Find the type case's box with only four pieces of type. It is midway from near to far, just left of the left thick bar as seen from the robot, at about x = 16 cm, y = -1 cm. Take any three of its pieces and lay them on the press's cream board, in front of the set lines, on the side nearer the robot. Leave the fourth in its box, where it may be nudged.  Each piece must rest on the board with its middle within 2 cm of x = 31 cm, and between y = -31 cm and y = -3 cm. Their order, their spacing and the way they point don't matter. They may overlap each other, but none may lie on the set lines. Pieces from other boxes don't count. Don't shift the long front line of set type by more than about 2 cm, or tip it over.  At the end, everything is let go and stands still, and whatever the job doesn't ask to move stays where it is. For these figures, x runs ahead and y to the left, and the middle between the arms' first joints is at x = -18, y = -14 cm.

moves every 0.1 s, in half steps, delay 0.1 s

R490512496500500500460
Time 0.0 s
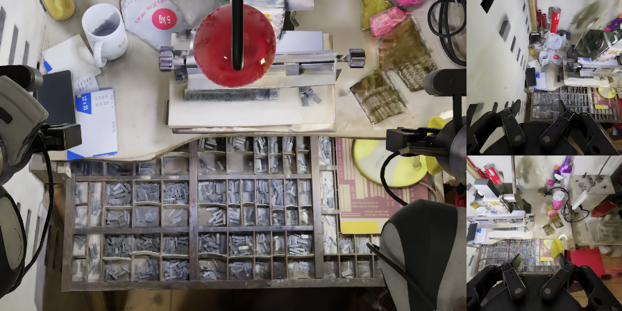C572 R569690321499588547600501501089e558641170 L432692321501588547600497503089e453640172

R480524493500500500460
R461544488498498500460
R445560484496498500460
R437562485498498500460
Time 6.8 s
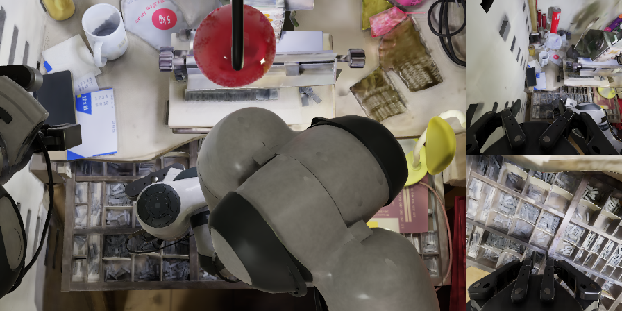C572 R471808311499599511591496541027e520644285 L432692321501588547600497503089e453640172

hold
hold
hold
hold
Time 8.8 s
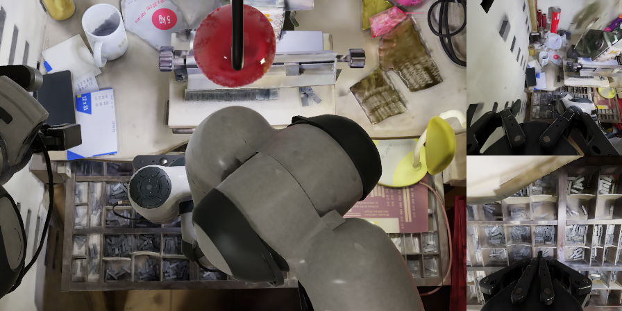C572 R466815320499599512600501501000e516652288 L432692321501588547600497503089e453640172

R498518502
R500518502
R500516500
R500516500
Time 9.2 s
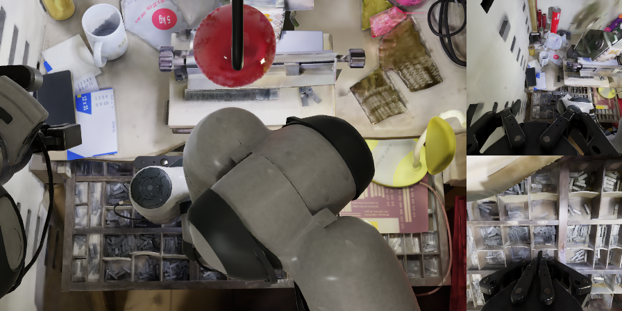C572 R466817321499599512600501500000e514654289 L432692321501588547600497503089e453640172

R500516498
R500512498
R500508498
R498506500
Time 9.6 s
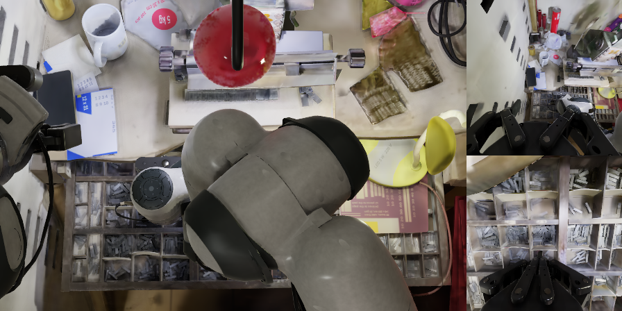C572 R466819320499599511600501500000e513656289 L432692321501588547600497503089e453640172

hold
hold
R500506500
R500508500
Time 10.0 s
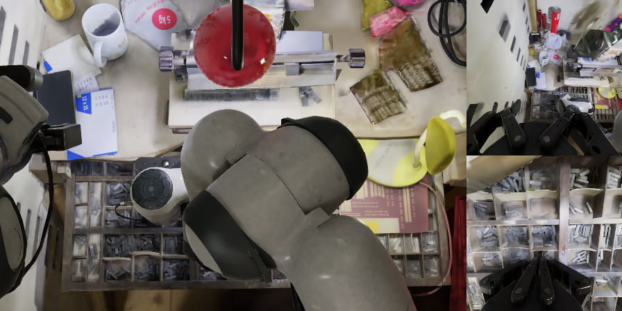C572 R466819321499599511600501500000e513656289 L432692321501588547600497503089e453640172

R500510500
R498510500
R498510500
R498510502
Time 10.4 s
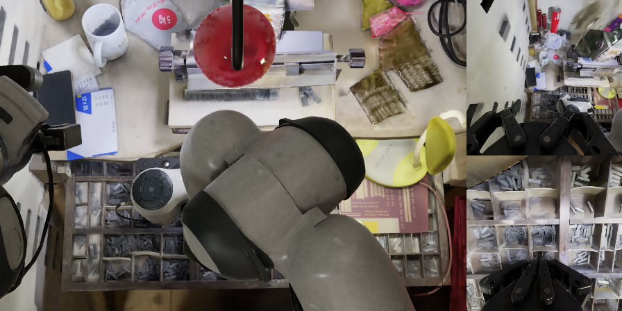C572 R466821321499599511600501500000e512657289 L432692321501588547600497503089e453640172

R498508502
R498508502
R500508500
R500508500
R500508500
R500508500
R500508500
R500508500
R496508500
R494506500
R492506500
R490506500
R492506500
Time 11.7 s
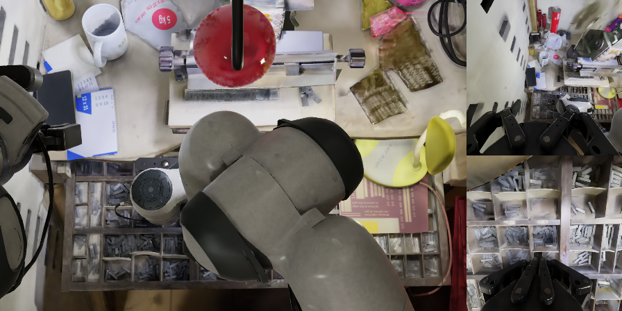C572 R466821321498599512600502500000e512657289 L432692321501588547600497503089e453640172

R494508498
R496508498
R496506498
R496506498
R496506498
R496506498
R496506498
R494506498
R492506498
R492506498
R492506498
R494506498
R494506498
R494506498
R494506498
R494506498
R494506498
R498490496
R504472494
R504460492498506498500
R506448492498512500500
R510444490498524500500
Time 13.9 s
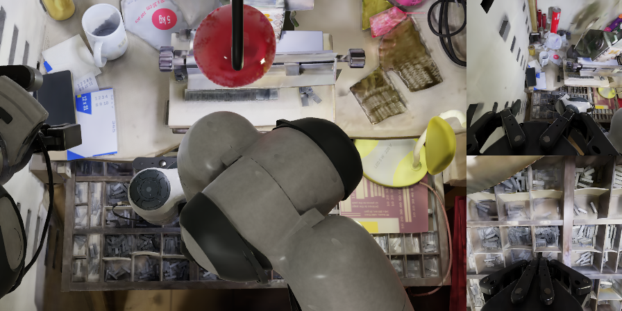C572 R464820321498599512600502499000e512657289 L432692321501588547600497503089e453640172

R509440486498536502500
R509442480498544502500
R509446476498548502500
R509452470498550502500
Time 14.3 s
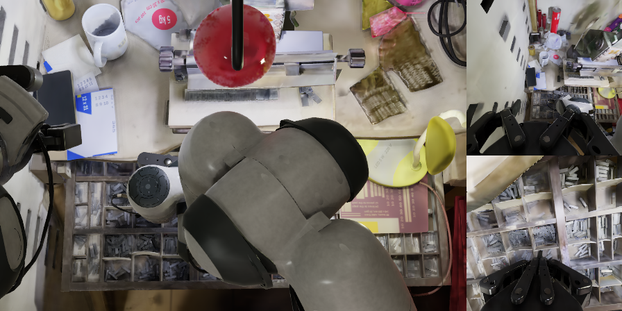C572 R464816321498599512598504483000e513654287 L432692321501588547600497503089e453640172

R512458465498550502500
R518464463498548502500
R518466465498544502500
R519468469500536502500
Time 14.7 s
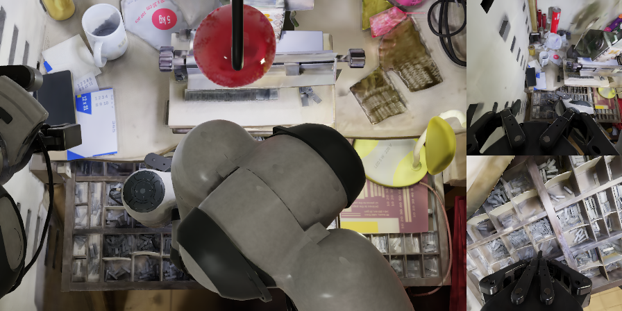C572 R463814318498599511591506460000e511651284 L432692321501588547600497503089e453640172

R519468471500530502500
R519468471500526502500
R517470475500518500500
R517470479498512500500
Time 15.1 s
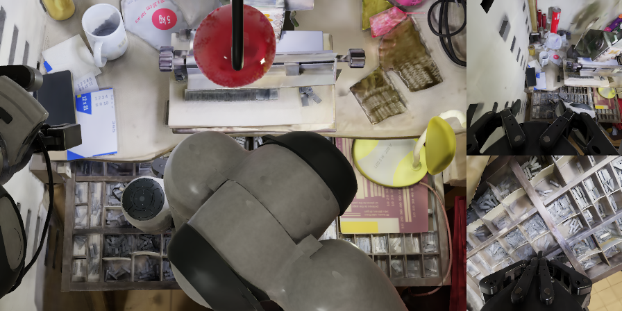C572 R463813315499599512584507447000e509650281 L432692321501588547600497503089e453640172

R515470481498508500500
R517472485
R515474485
R515476485
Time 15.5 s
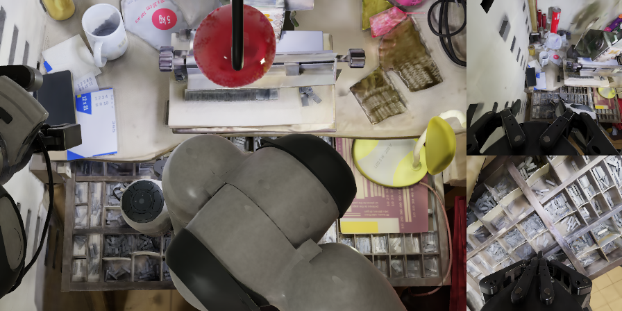C572 R464812314499599512583508445000e509649280 L432692321501588547600497503089e453640172

R515476485
R513476487
R511478487
R508482492
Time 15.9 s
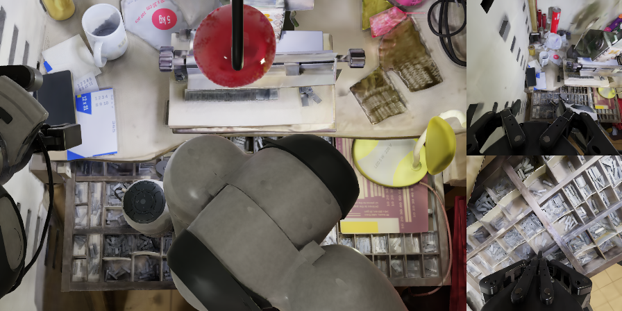C572 R465811313499599511582507443000e509648279 L432692321501588547600497503089e453640172

R506490494
R502496498
hold
R498506502
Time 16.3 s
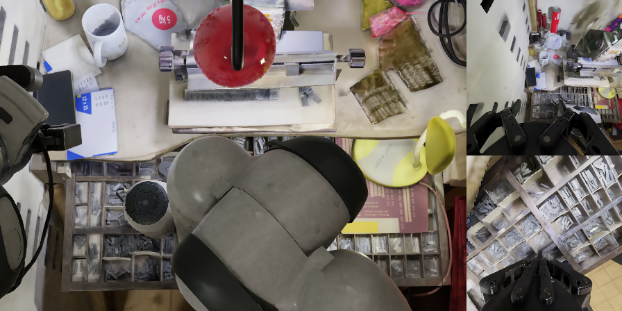C572 R466809312499599511581507443000e511645278 L432692321501588547600497503089e453640172

R498506502
R498506502
R498506502
R498506502
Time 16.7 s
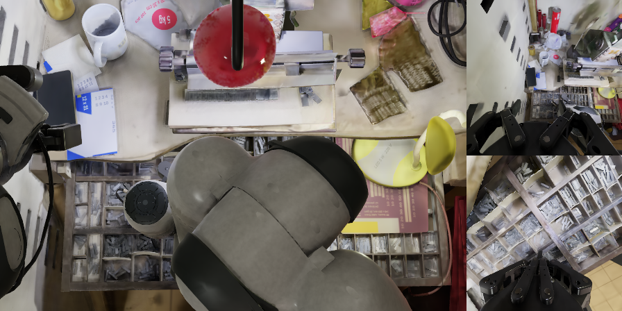C572 R466809312499599511582507443000e511645278 L432692321501588547600497503089e453640172

R498506502
R500506502
R500506502
R500506502
R500506504
R498504504
R498502504
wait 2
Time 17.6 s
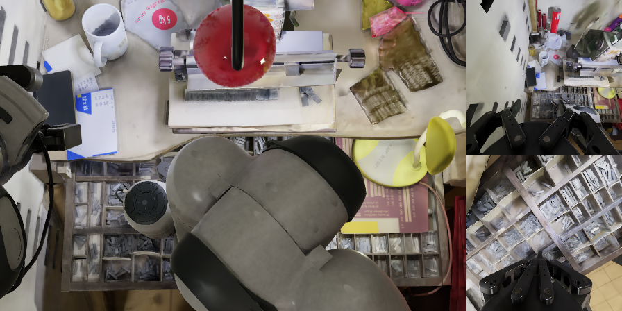C572 R465809312499599511582507443000e510646278 L432692321501588547600497503089e453640172

hold
hold
hold
R506500508500510500514
R511500516500518502513
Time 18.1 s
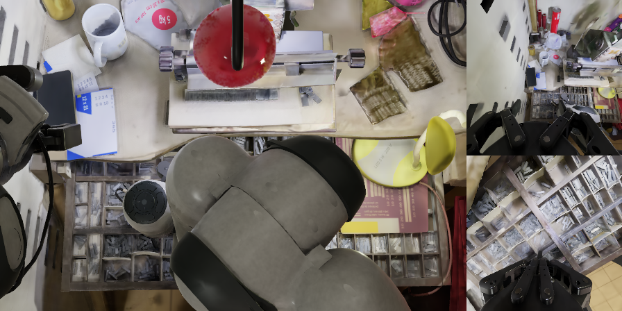C572 R465809312499599511582507443001e510646278 L432692321501588547600497503089e453640172

R515502523500532504511
R517502527500542506500
R517506525500540506500
R515510523502532504500
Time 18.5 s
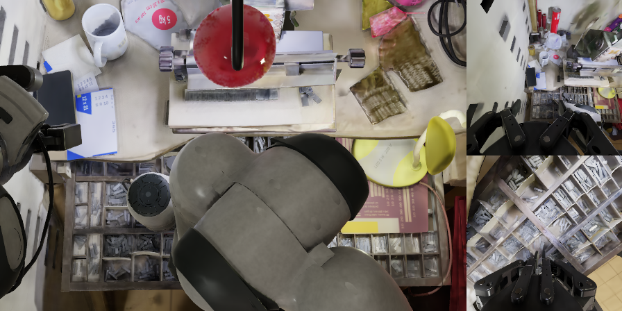C572 R468810315500599510573507432013e511646279 L432692321501588547600497503089e453640172

R509516518502522504500
R501522512502512504500
R496528508502508504500
R492530506502506506500
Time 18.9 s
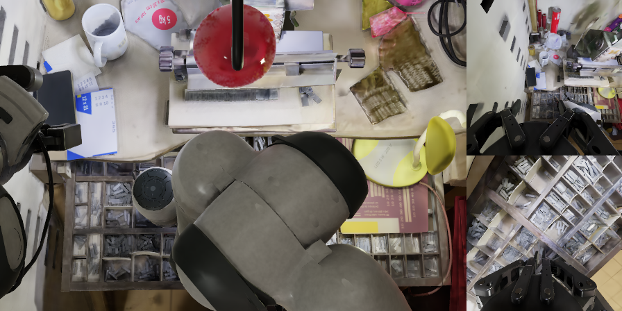C572 R470812318501599510566507425013e511647280 L432692321501588547600497503089e453640172

R490530506502504506500
R490528506504504506500
R490526506504502506500
R490518506504502504500
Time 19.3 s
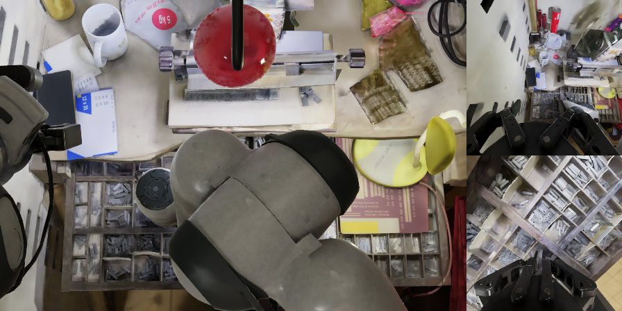C572 R470816318501600510565507425013e509651282 L432692321501588547600497503089e453640172

R490516504504502504500
R492516504504502504500
R492512504504502504500
R492512504504504506500
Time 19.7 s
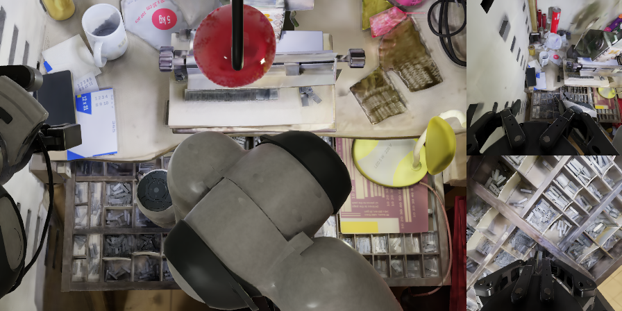C572 R470818318501600509566506425013e508653282 L432692321501588547600497503089e453640172

R492510502504504506500
R492506502504502506500
R492504502504502504500
R492502504504502504500
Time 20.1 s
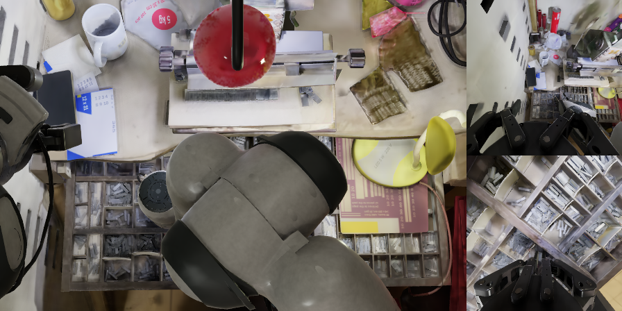C572 R471820318501600509565507425013e507654283 L432692321501588547600497503089e453640172

R492500504504502504500
R492500504504502504500
R492500504504502504500
R494500502
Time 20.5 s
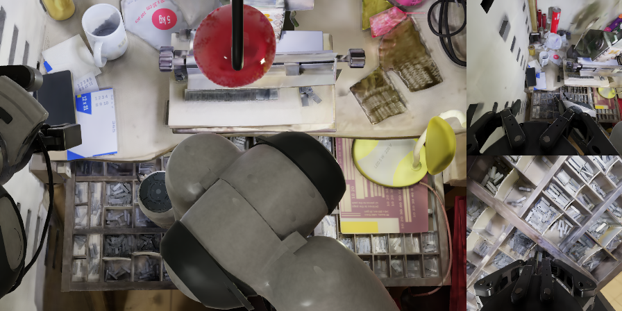C572 R470820318500600510565507425013e506655282 L432692321501588547600497503089e453640172

R496500500
hold
hold
hold
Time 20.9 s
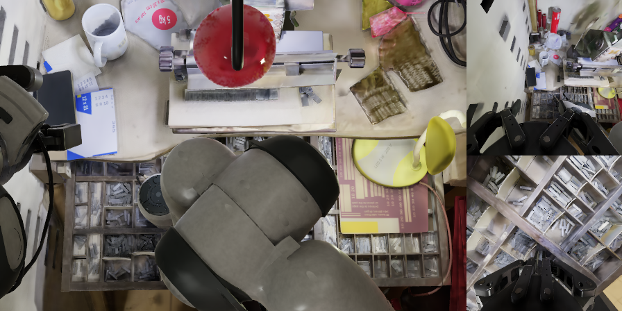C572 R469820318499599511565509424013e505655281 L432692321501588547600497503089e453640172

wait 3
R502502498500500500508
R502504498500500500508
R502508498500500500505
R500510500
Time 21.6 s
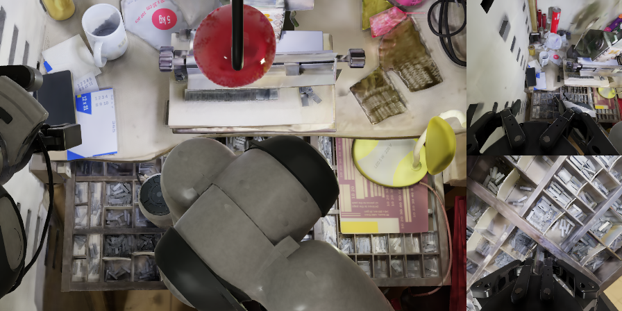C572 R470820319499599511564509424021e505655281 L432692321501588547600497503089e453640172

R500510500
R498510502
R498508502
R496506502
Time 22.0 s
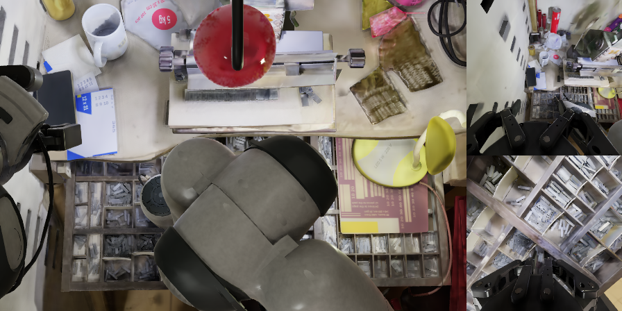C572 R470821318499599511564509424020e505656282 L432692321501588547600497503089e453640172

R496506502
R496506502
R496506502
R496506502
R496506502
R498506502
R500506502
R500506502
